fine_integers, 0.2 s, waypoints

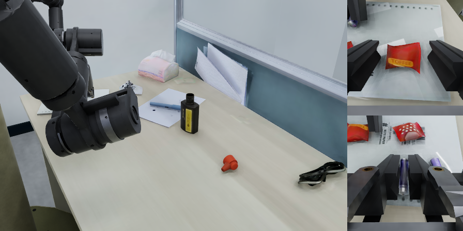R 302 146 27, 24 62 -75, 94 -35 0, 9. L 256 229 24, -24 -66 -71, -94 35 0, 56. Camera 64 -815 511, 44 75 -50, 86 -51 0
30215,14648,2674,-21456,-14832,-8188,924,25633,22884,2390,13937,-20030,5727,5591

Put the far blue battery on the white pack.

30166,14626,2609,-21448,-14845,-8187,2656,25706,22849,2471,13935,-20035,5752,5646
